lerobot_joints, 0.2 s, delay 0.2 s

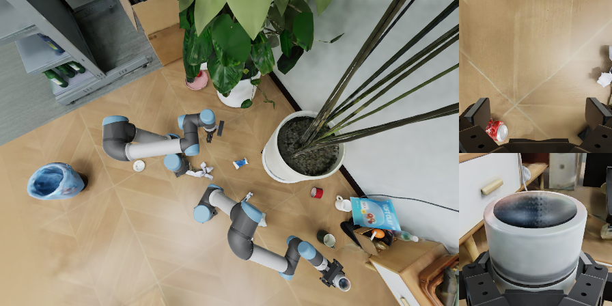R joints -240 -57 85 -189 -102 7, 487 -893 351, 28 -90 -33, -96 -28 -4, 64. L joints -205 -116 115 -88 -90 19, 330 201 308, -2 1 -100, -69 -73 1, 85. Camera 222 -190 1437, 12 19 -97, 85 -53 0
{"right_j1.pos": -240.2, "right_j2.pos": -56.9, "right_j3.pos": 85.5, "right_j4.pos": -188.9, "right_j5.pos": -101.9, "right_j6.pos": 6.8, "right_grip.pos": 76, "left_j1.pos": -204.7, "left_j2.pos": -115.8, "left_j3.pos": 115.4, "left_j4.pos": -88.4, "left_j5.pos": -90.3, "left_j6.pos": 18.8, "left_grip.pos": 100}

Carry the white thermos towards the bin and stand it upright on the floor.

{"right_j1.pos": -249.6, "right_j2.pos": -69.2, "right_j3.pos": 101.2, "right_j4.pos": -188.3, "right_j5.pos": -114.4, "right_j6.pos": 12.8, "right_grip.pos": 29, "left_j1.pos": -204.7, "left_j2.pos": -115.8, "left_j3.pos": 115.4, "left_j4.pos": -88.4, "left_j5.pos": -90.3, "left_j6.pos": 18.8, "left_grip.pos": 100}
